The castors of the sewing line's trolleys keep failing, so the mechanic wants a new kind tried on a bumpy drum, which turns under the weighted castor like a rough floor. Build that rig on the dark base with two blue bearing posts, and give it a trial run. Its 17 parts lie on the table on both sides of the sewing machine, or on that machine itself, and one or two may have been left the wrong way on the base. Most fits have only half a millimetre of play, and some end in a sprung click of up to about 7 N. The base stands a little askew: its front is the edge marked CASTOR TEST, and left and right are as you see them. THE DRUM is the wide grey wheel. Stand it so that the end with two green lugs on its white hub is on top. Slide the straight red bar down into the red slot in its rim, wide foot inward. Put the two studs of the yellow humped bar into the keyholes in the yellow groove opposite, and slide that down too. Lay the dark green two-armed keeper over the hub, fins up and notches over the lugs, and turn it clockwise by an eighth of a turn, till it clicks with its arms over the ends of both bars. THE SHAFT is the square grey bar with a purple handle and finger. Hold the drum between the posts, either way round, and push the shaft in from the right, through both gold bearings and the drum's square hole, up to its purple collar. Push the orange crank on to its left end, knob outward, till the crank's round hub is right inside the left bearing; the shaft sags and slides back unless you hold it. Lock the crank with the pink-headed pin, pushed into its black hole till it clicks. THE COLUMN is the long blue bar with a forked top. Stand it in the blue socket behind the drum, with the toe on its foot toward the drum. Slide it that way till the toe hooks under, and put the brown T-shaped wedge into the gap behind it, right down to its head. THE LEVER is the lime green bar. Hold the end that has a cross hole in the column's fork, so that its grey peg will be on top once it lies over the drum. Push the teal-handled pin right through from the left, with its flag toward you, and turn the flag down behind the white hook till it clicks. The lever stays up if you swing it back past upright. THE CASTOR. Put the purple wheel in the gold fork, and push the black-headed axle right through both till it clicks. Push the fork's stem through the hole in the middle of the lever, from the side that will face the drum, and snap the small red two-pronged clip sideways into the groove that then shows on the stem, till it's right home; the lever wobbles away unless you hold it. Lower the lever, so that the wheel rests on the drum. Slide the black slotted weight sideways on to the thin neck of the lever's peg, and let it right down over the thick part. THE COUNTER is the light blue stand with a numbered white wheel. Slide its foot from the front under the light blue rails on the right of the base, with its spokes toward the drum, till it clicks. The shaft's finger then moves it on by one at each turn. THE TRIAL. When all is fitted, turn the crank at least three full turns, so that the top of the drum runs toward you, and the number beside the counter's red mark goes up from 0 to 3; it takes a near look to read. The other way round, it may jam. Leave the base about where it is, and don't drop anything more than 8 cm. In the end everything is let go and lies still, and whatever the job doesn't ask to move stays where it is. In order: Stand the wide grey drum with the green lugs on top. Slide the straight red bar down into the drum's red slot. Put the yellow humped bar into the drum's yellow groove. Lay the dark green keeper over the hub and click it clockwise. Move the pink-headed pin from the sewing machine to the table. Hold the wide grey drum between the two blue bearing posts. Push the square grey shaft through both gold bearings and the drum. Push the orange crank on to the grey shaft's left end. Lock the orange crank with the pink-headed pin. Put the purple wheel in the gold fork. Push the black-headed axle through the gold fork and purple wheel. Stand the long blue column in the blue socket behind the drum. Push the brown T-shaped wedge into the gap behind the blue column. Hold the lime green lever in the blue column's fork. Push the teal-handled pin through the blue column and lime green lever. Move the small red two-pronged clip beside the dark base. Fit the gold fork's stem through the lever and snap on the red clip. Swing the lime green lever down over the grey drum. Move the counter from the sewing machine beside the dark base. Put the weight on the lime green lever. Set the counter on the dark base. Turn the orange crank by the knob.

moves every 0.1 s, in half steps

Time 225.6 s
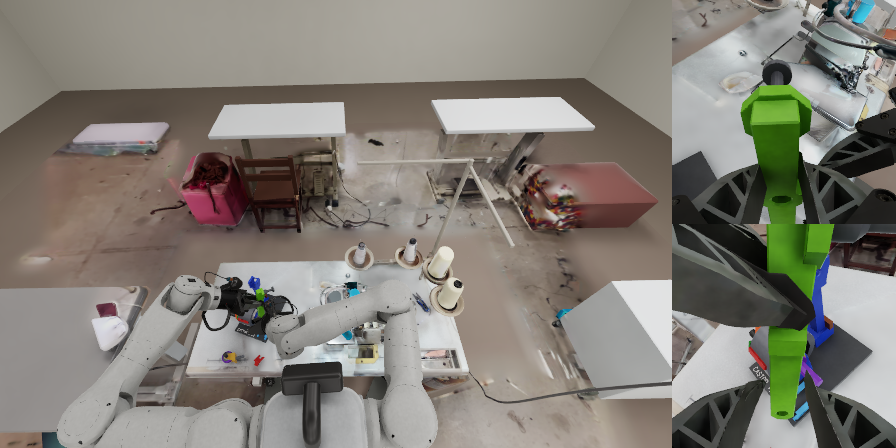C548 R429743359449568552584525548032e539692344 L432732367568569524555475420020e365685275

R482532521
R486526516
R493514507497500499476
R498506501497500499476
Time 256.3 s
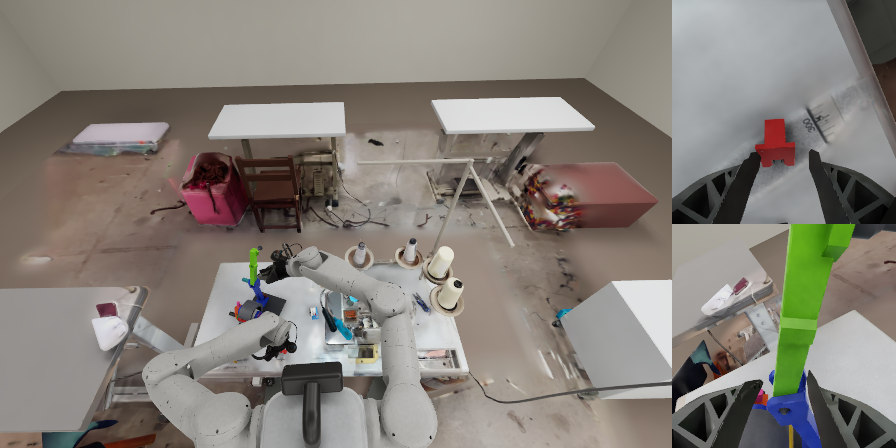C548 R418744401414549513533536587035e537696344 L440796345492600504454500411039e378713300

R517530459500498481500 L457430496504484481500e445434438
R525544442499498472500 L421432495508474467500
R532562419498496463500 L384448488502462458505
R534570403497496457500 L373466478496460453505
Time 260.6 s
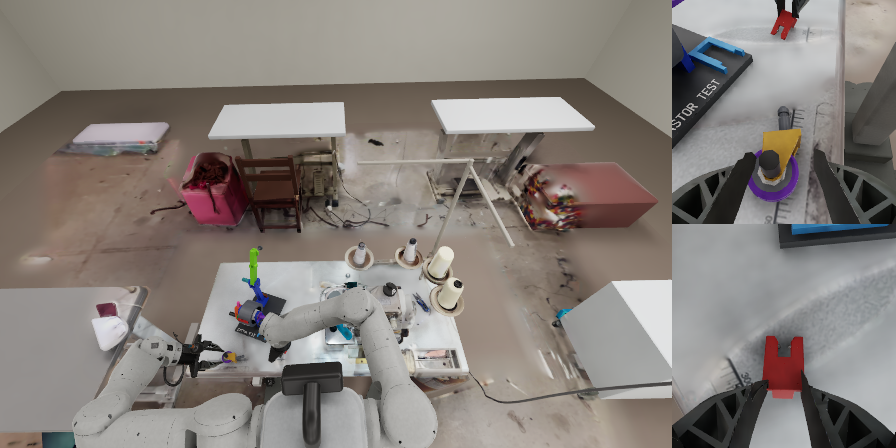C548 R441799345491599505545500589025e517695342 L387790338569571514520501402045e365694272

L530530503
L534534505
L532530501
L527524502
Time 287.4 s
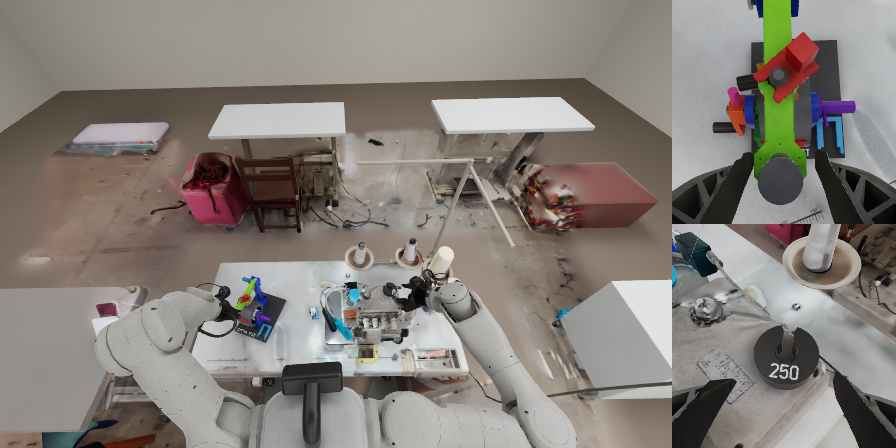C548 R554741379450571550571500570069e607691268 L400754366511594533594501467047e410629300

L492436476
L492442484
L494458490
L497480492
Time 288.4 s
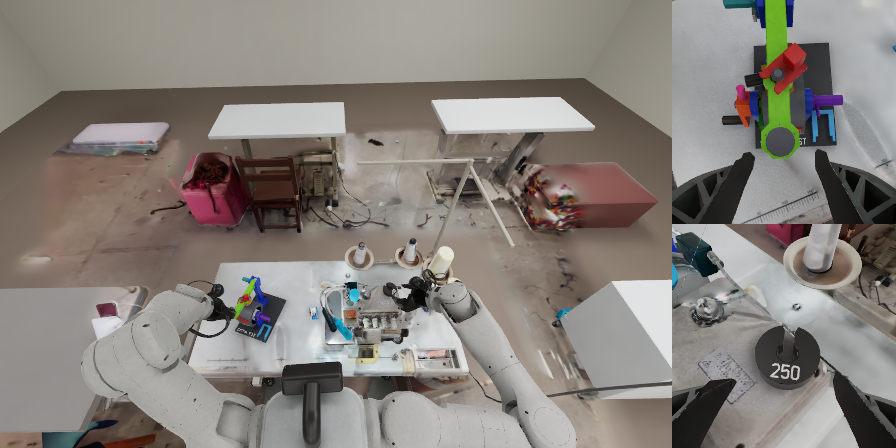C548 R554741378450571550571500570069e607691268 L399744363511594533594501466047e413624292

L520492525503530508500
L528490534503544512500
L540484548504562518500
L548482555506574520500
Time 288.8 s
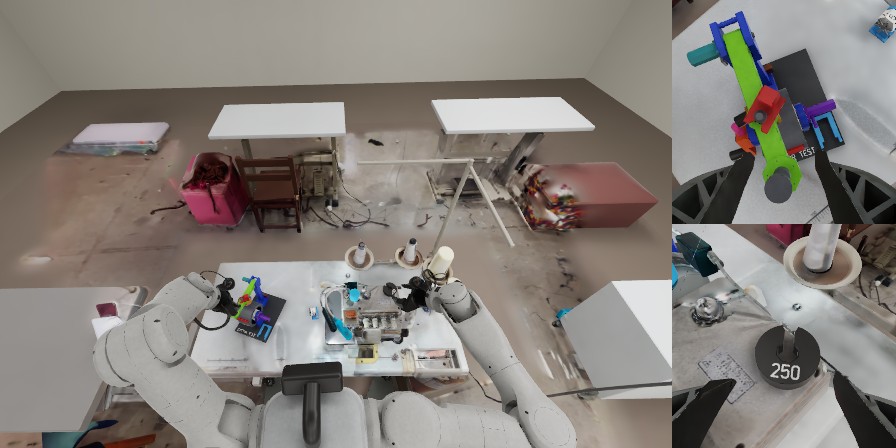C548 R554741378450571550571500570069e607691268 L405741371514594531573511433047e415625296

L553480559505580523500
L551482558505582523500e510514534
L553486559507584522500e503518536
L555488558507582519500
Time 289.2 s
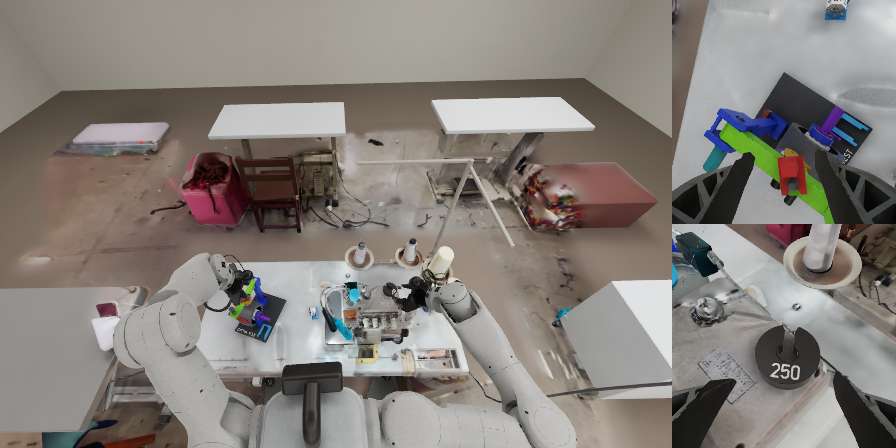C548 R554741378450571550571500570069e607691268 L416737383516595527520523405047e418627303

L554494549507582519500
L554498544507582519500
L554502537506582517500e500524533
L556504533508582516500e492524529
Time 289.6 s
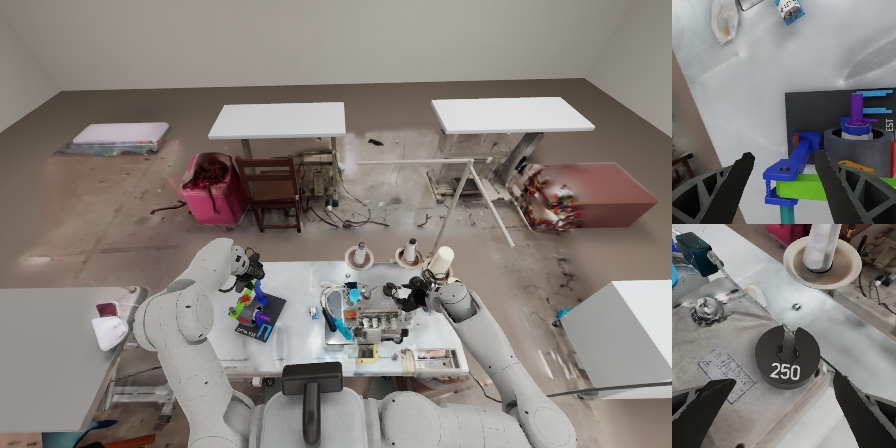C548 R554741378450571550571500570069e607691268 L425736390517596522465526410047e421630309

L557502528510582512505
L556502522510584512505
L556502517510584512500
L558502513509582511500e468528520
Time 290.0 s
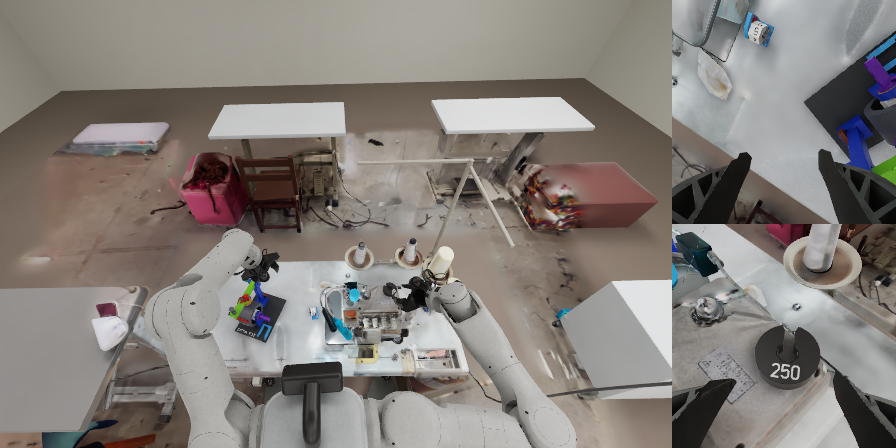C548 R554741378450571550571500570069e607691268 L436736394519596518418526450051e422634314

L558502506511582510500e450534517
L563500506512582504500
L562510494512582504500
L562518490512582504500
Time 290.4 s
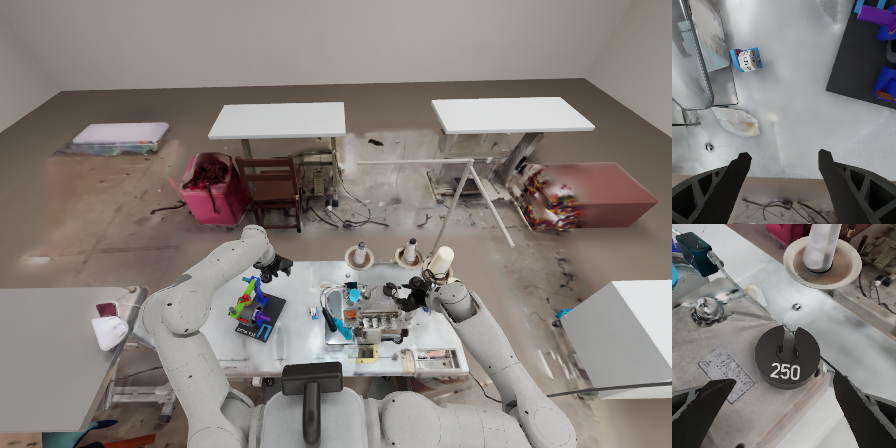C548 R554741378450571550571500570069e607691268 L448737395521597513403519517051e412642318

L562548478511584503500
L561572473511584503500e459570533
L561602466511584503500e479572539
L565618464513586501500
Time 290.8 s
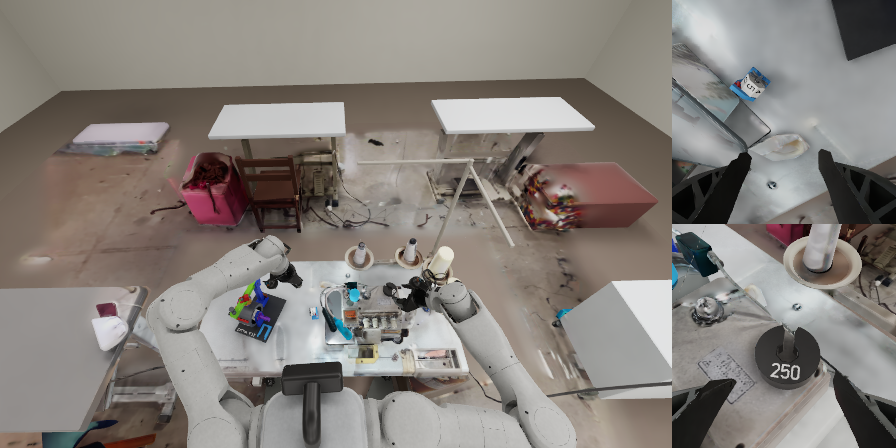C548 R554741378450571550571500570069e607691268 L459751391524596511430510570051e407653324

L561628457510582501500
L555628456509578504500
L543610463508566505500
L535594466505554504500
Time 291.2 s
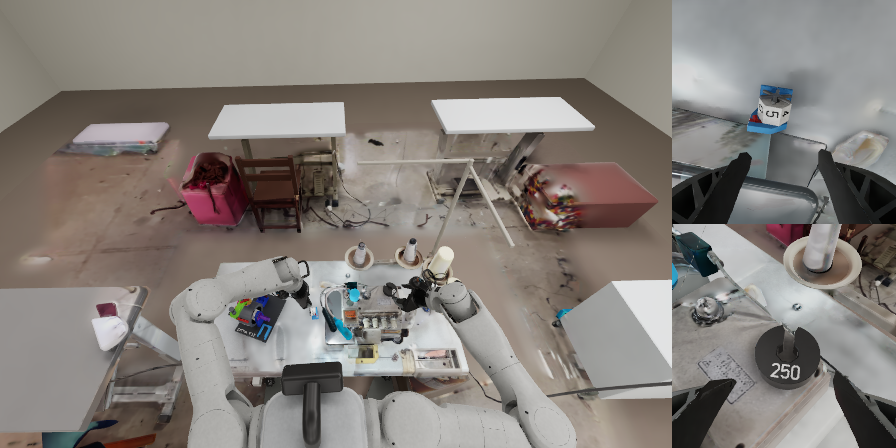C548 R554741378450571550571500570069e607691268 L470774385527596505475502597051e413663332

L523562481504534502505
L515542486501522502505
L507520496501510502500
L501508497
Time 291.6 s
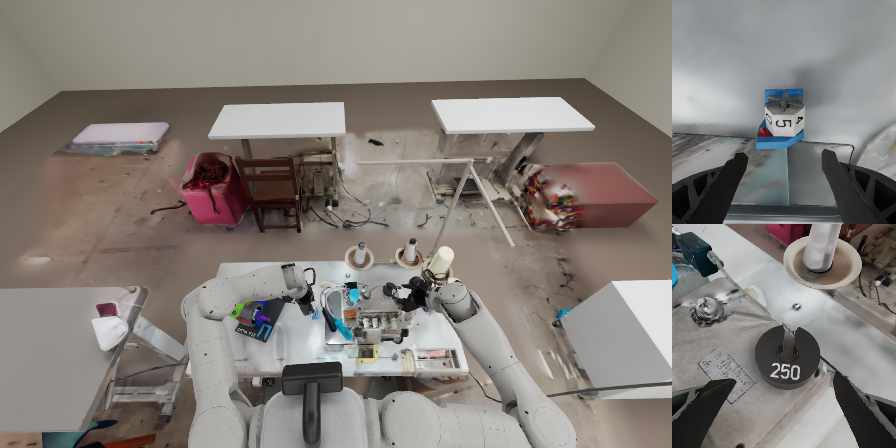C548 R554741378450571550571500570069e607691268 L473781383526596503489500599056e416666334

Le493506500
Le493506500
hold
hold
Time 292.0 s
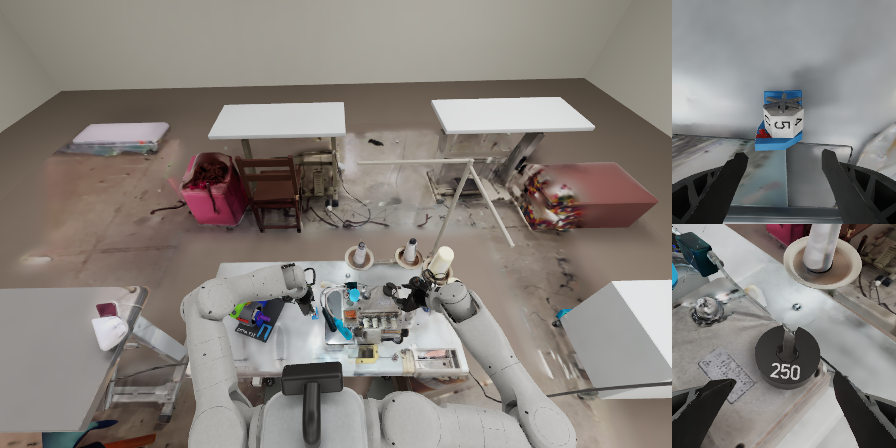C548 R554741378450571550571500570069e607691268 L472781383526597503488500599056e416667334

hold
L504514500
L506528499
L510540501
L511546503
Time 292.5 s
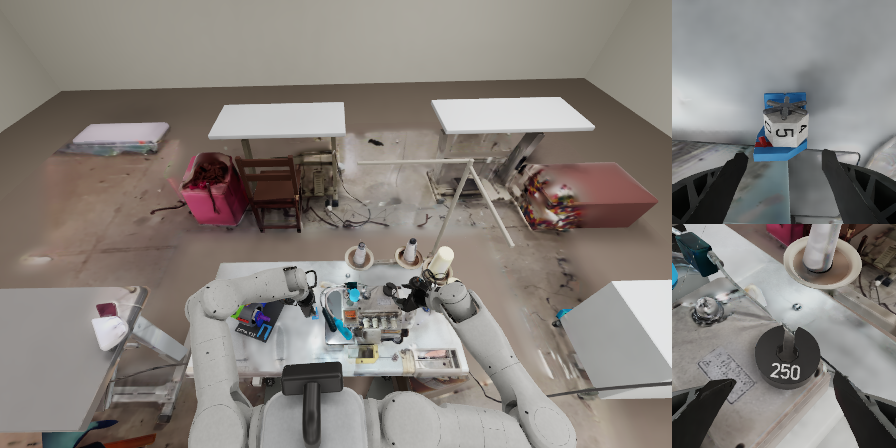C548 R554741378450571550571500570069e607691268 L474787383526597503488500599056e417671336

L510542501
L509536499
L506520501500500500471
L501506502500502500471
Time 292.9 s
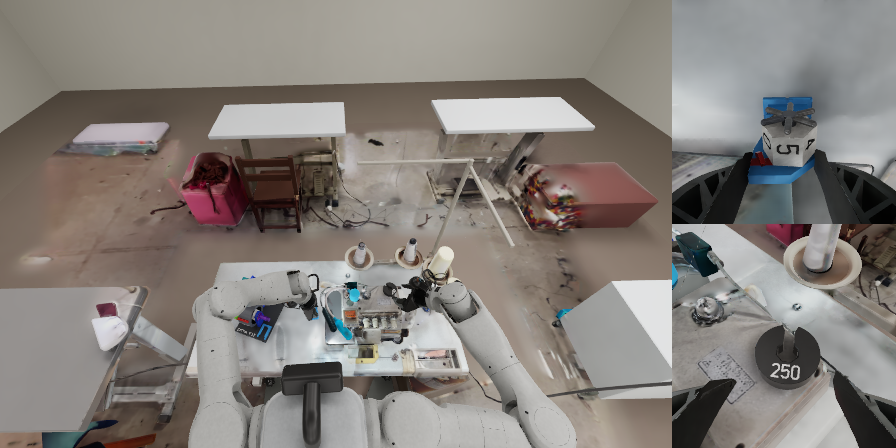C548 R554741378450571550571500570069e607691268 L475792382526596502488501599043e419675337

L500500504502500499482
L499500503502500499488
L499500503500500500488
L499500503500500500488
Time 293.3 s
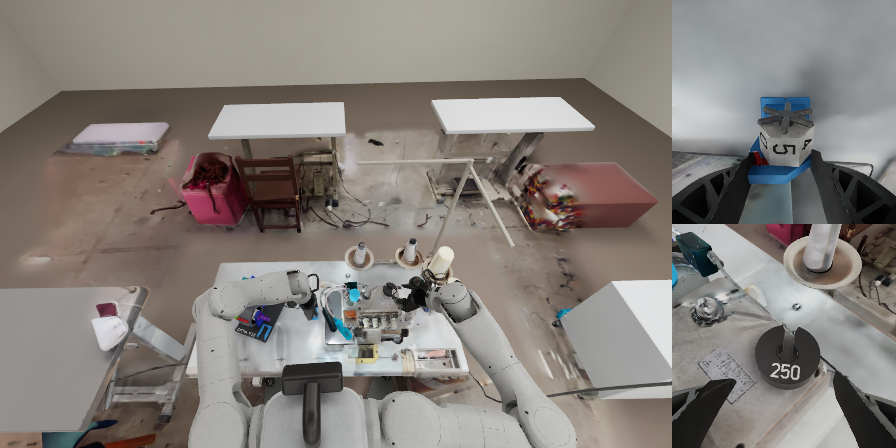C548 R554741378450571550571500570069e607691268 L475792382527596502489501599040e419675337

hold
hold
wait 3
L497488499
L493476500
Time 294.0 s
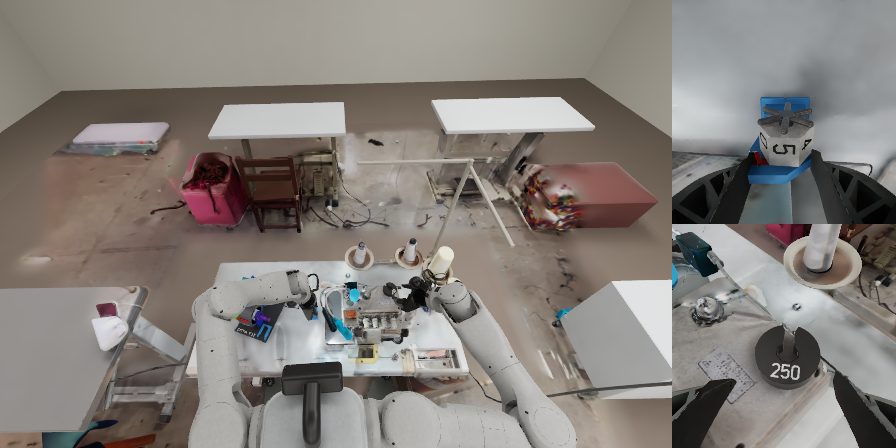C548 R554741378450571550571500570069e607691268 L475791382526596502489501599040e418674337

L475464487500504500490
L460460473500508500490
L431474446500516500490
L414488427500522500490
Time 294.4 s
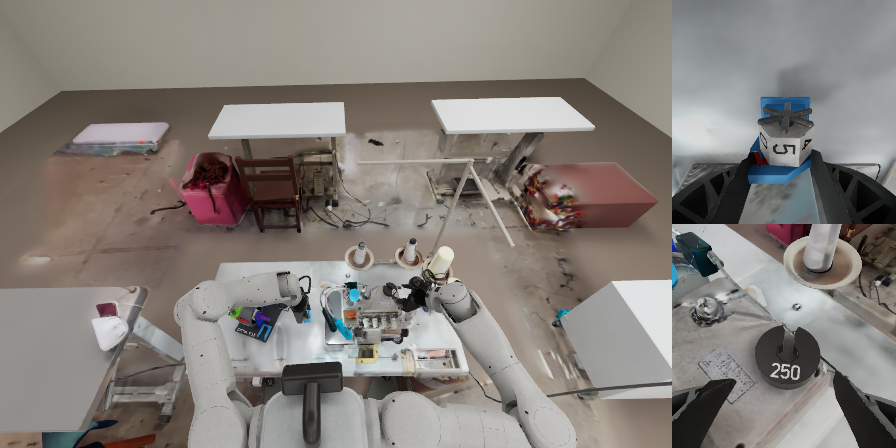C548 R554741378450571550571500570069e607691268 L468786377527596501496500600040e412668333

L400496412498524501490
L400494412500524500490
L399494410500524500490
L400494412497522499490e424478432
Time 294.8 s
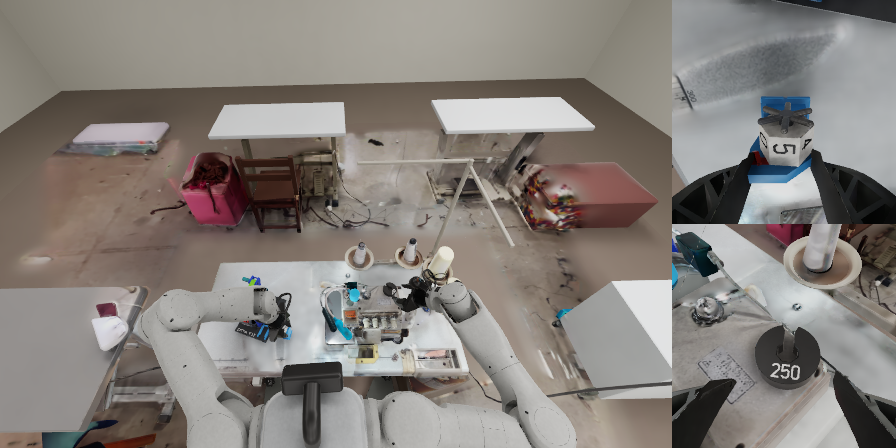C548 R554741378450571550571500570069e607691268 L445786356526597495517501598040e396661322

L406494417497520499490e430484430
L413494422499520498490
L436504439500516500490
L453514459500510500490
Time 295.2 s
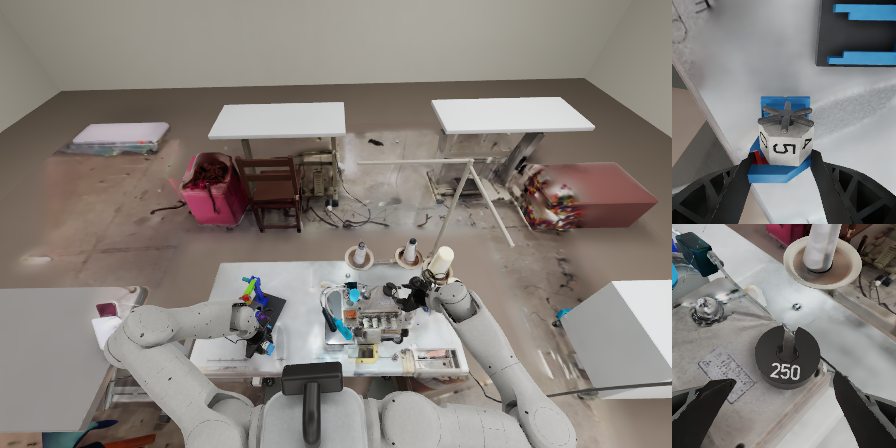C548 R554741378450571550571500570069e607691268 L429787342525596491531501595040e386659311

L478522481
L493528493
L501520497
L501510497
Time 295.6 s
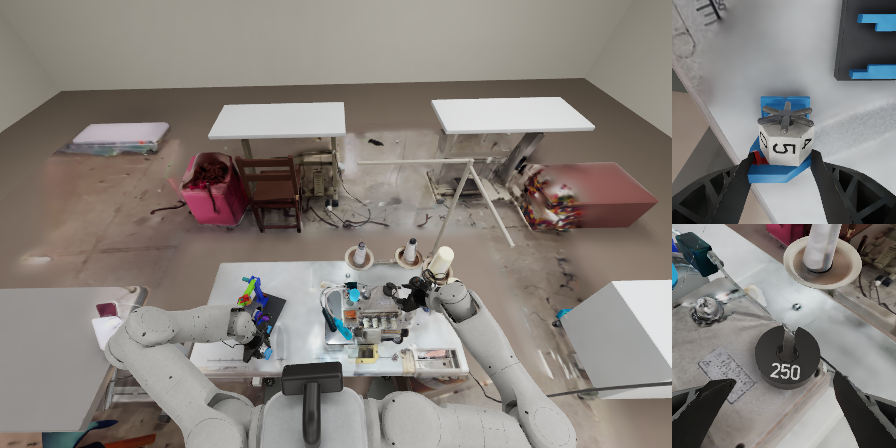C548 R554741378450571550571500570069e607691268 L427791340525596490531501595040e385661311

L500504500
L501506502
L503506501
L502504499
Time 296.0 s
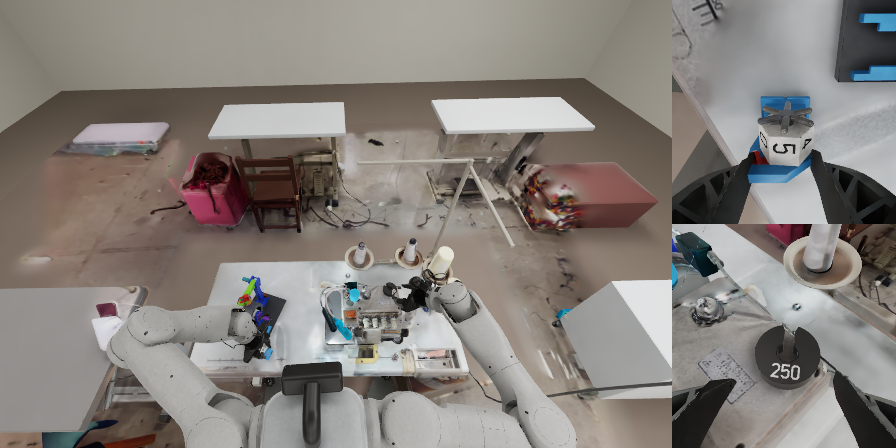C548 R554741378450571550571500570069e607691268 L428792341525596490532501595040e386662312

hold
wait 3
R494510509501508502500
R487518517502514503500
R477530519499510503500
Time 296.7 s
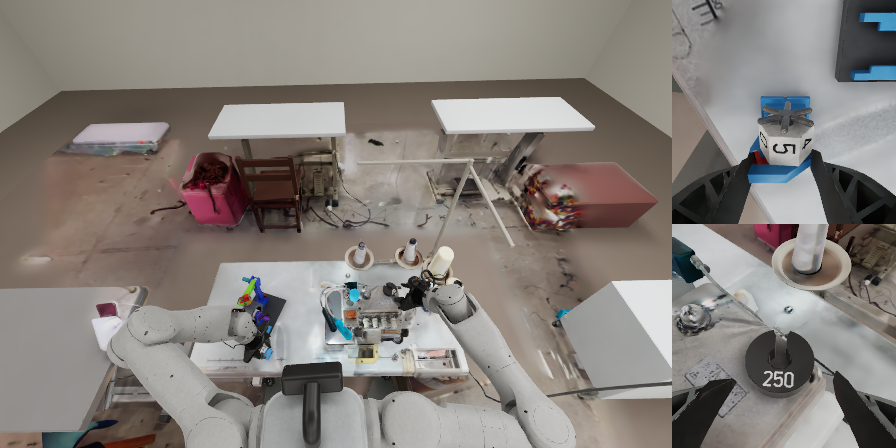C548 R553743381453570554576501565069e607691269 L428792341525596490532501595040e386662312

R472536522501506502500
R475534520
R481530514
R492516510498500501471
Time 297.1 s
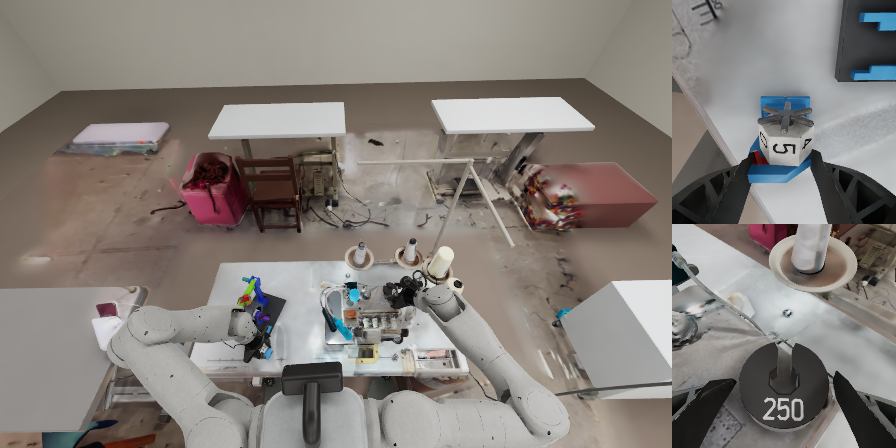C548 R549749385454569556577501564064e607690274 L428792341525596490532501595040e386662312

R499508503498500501471
R501502502500500500482
R500502500500500500488
R500502500500500500488
R500502500500500500488
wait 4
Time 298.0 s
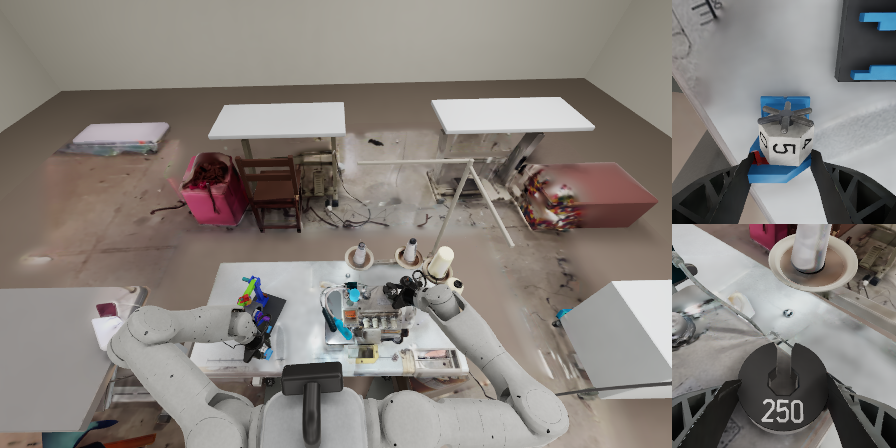C548 R549749385453569556577501563054e607690275 L428792341525596490532501595040e386662312

L500500500500500500514
L500500500500500500514
L498500501500500500511
hold
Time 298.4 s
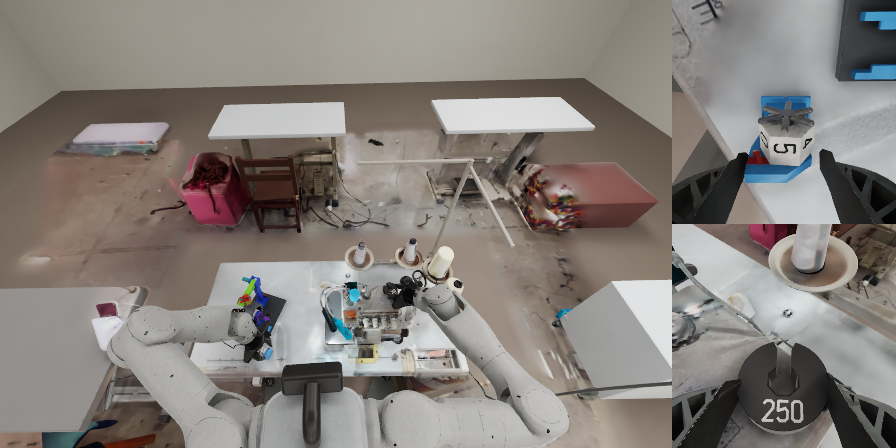C548 R549749385453569556577501563054e607690275 L428792340525596490532501595053e386662312

hold
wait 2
R500488500 L497488502
R500476500 L494476501
R493446504501498497490 L493456504495492496500
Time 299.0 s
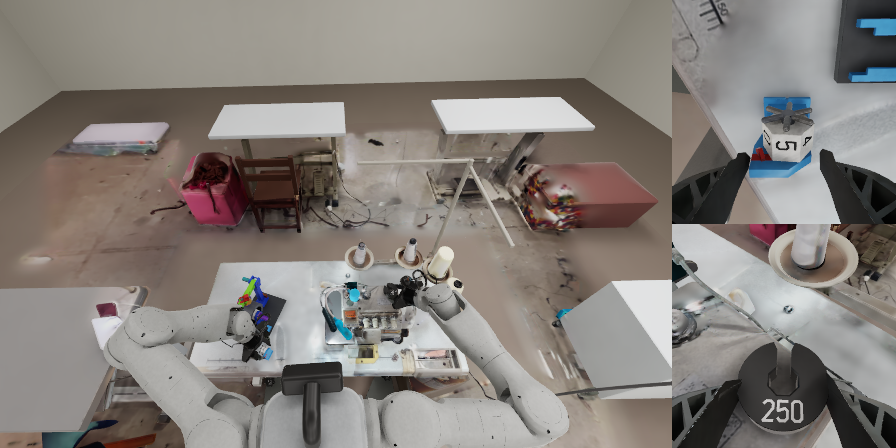C548 R549748384454571554578502563054e607690276 L427789340525596489531503595053e385661310

R483418515505494497490 L490444504491482494500
R459390533512484493490 L495458503480462484500
R444380539511478488490 L505478497469446477500
R416388543513476487490 L504490491460436473500
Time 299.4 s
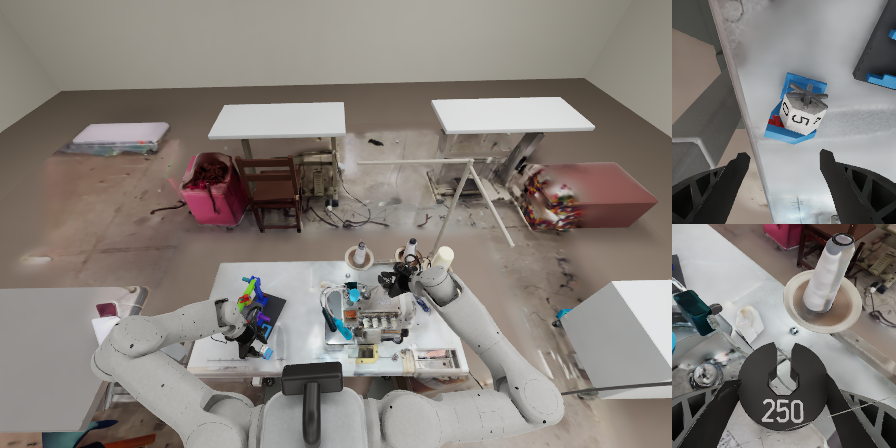C548 R541731389454572551570494571054e606687284 L427782339541589482503518598053e381661305

R394404543512476490490 L506490487457434473500
R373432530509476492490 L504490488456434471495
R370448527509480492490e461484600 L505490485456434471495
R365460521506480491490e450490602 L501494487453434470500
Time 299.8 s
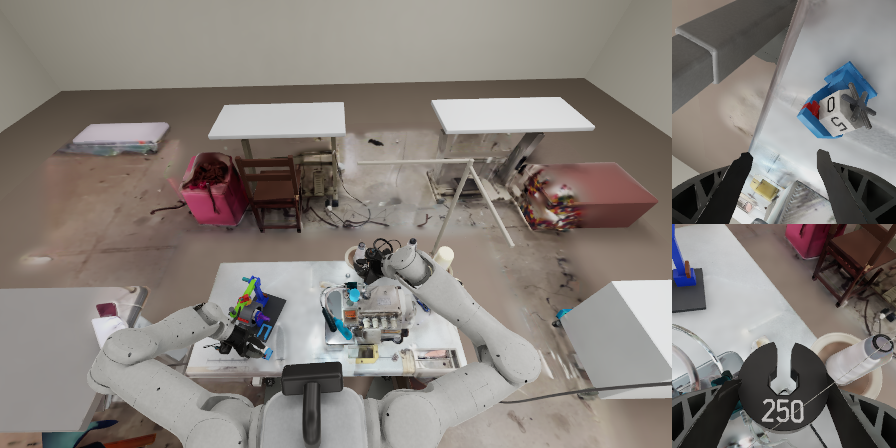C548 R516720395452574547557486581054e599682304 L428779337567571481467552579049e375670301

R361466519506482494490 L500496486452436469500
R362468509505484497490 L500498488452436469500
R361470500505486497490 L500498488450436470500
R362474487504490500490 L498502489449438468500
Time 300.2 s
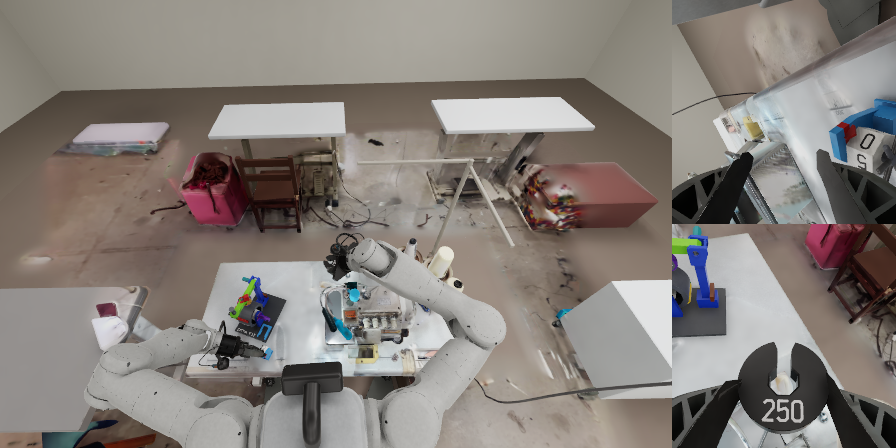C548 R492717397451575544549482585054e588679321 L429778335585552494455579542049e371677296

R360476477503492505490 L496504490451438467500
R364480467501494506490 L495510492449440468495
R366480463501496506490e421484552 L495512492448440466495
R365482462503496505490e415478546 L493518493448440466500e489540467
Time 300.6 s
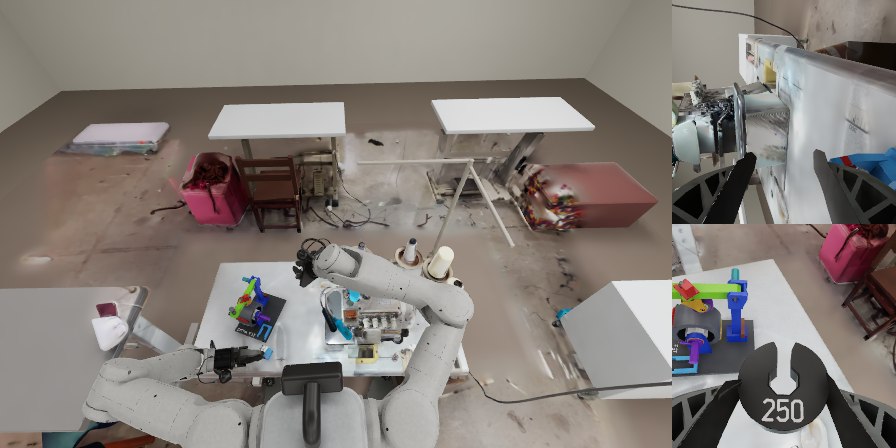C548 R461715390447574542546484587054e570679335 L428779335593531522472595486045e368686290

R366480463504496507490 L493522493450442465500e491538468
R369496460503498508490 L493524493449442464500
R373510459500500507490 L495526492447442465500
R387544451497504507490e409500521 L496526490447442465500
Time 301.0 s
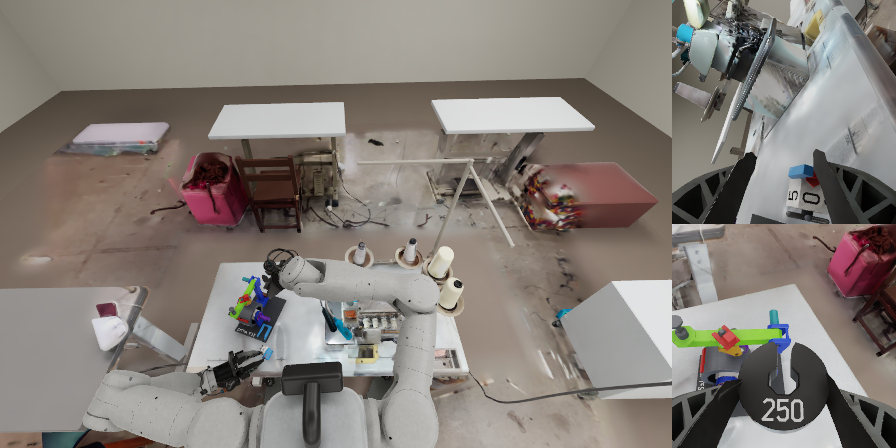C548 R435717381444571542547485587054e551678342 L426783336583521552510585449044e367692285

R399564448496508509490e416514517 L498526489446444463500
R418582441495512508490 L497528488446444463500
R424588432492512510490 L498530489447444465500e496510474
R433590427490512511490 L497528492447444465495e494506471
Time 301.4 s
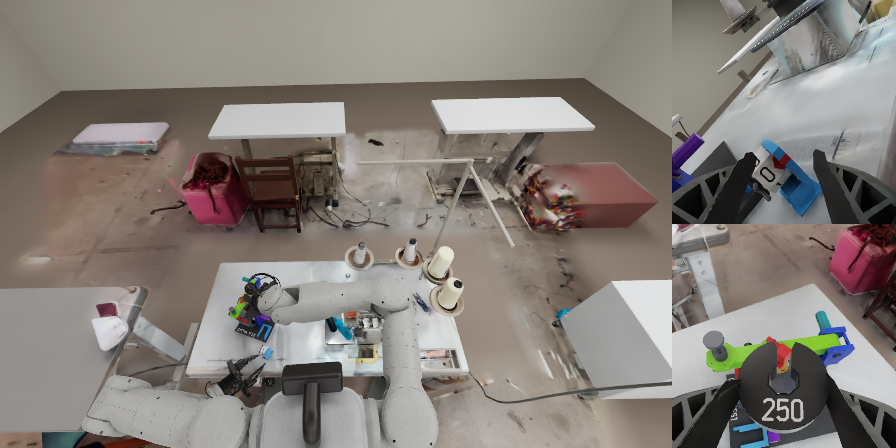C548 R419734370444569545556492582054e535685344 L424789335562526574554554435043e367694283

R439588425490514511490 L495524496449442464495
R448568440492510510490e445574492 L498524497449444464495
R455550458494508509490e456566490 L501522494452446464500
R467522492494506506490 L502514499462456470500e496496474
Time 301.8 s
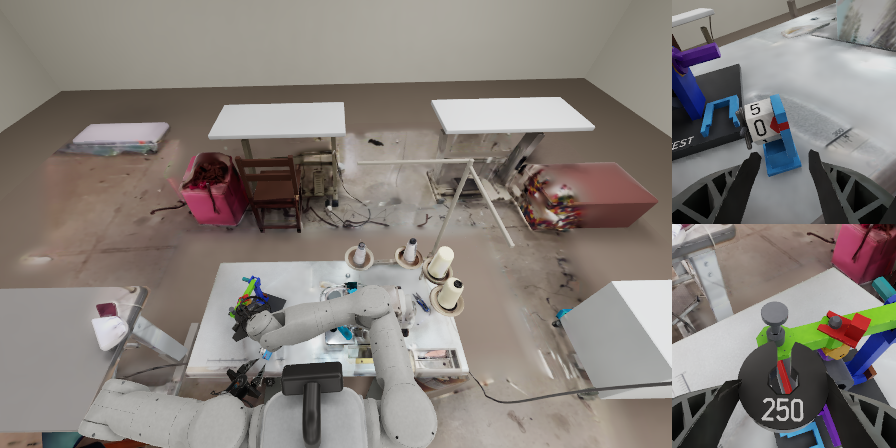C548 R409748359443569546562499579054e525698343 L423794334539543582586515451038e366694281

R470502509 L503512501468464475500e494496468
R485492517 L497508502479474485500
R492488505 L501500502489486490500
R495486503 L500498504495494496500
